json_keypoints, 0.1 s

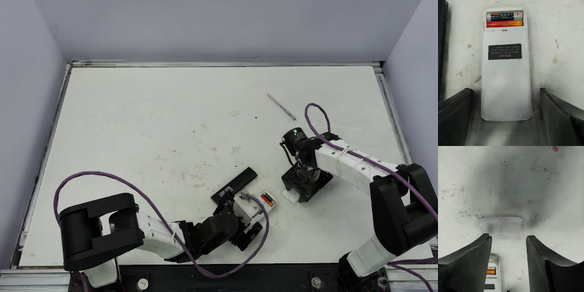R 242 -199 29, 13 -16 -98, -76 -65 1, 38. L 166 -47 21, 57 -66 -48, -77 -64 -3, 76. Camera -153 26 947, 51 0 -86, -1 -100 0
{"right": {"points": [226.4, -179.2, 146.0, 264.1, -180.1, 28.4, 219.7, -217.7, 28.9]}, "left": {"points": [97.8, 33.1, 78.8, 129.4, -77.4, 19.6, 203.5, -15.8, 22.7]}}

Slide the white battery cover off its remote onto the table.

{"right": {"points": [221.6, -171.4, 145.7, 269.1, -164.6, 29.4, 213.1, -215.0, 28.0]}, "left": {"points": [95.6, 35.4, 98.0, 127.4, -75.3, 39.3, 201.4, -13.7, 42.3]}}
